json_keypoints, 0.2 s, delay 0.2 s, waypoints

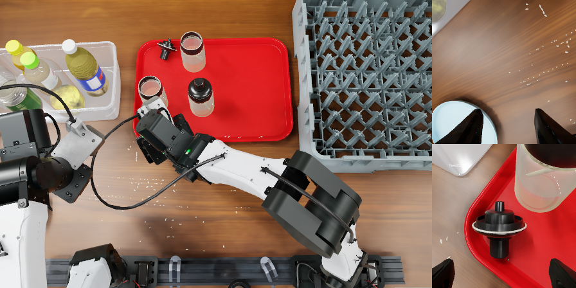R 316 156 68, 51 42 -75, 57 -82 -7, 72. L 195 298 190, 31 8 -95, -51 -83 -23, 41. Camera 18 5 889, 31 1 -95, -1 -100 -2
{"right": {"points": [254.6, 104.9, 157.7, 290.3, 193.0, 71.4, 342.5, 118.0, 64.9]}, "left": {"points": [158.0, 288.8, 304.1, 179.1, 273.1, 183.1, 210.3, 323.8, 197.5]}}

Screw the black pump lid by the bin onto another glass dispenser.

{"right": {"points": [255.3, 105.2, 157.2, 291.1, 193.3, 71.0, 343.2, 118.8, 64.7]}, "left": {"points": [154.8, 286.9, 305.0, 178.4, 269.7, 184.6, 208.3, 321.7, 198.8]}}
